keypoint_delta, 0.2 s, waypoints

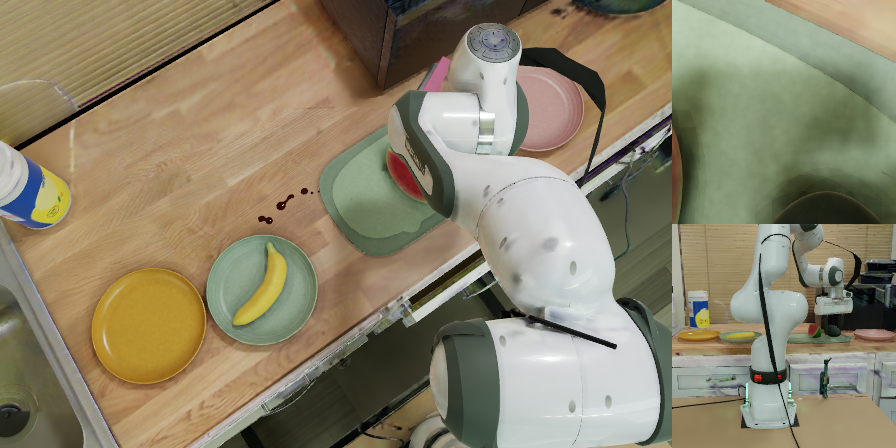R 209 958 404, -1 100 0, 50 1 87, 72. Camera 991, 0 97 25, 100 0 0

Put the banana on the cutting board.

R501499503500501498504500506
